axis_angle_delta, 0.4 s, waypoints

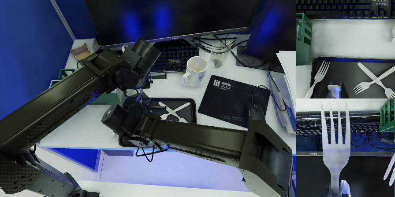R 328 100 163, 91 0 -41, 0 100 0, 8. L 352 100 219, 56 1 -83, 4 -100 1, 9. Camera -2 3 723, 49 11 -87, 7 -99 -9

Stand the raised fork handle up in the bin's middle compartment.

right position: 0.0 -0.1 0.1; rotation: 0.82 -0.19 -0.54 0.5; gripper: 2.5
left position: 0.0 0.0 -0.2; rotation: 0.03 0.59 -0.81 0.7; gripper: 0.2
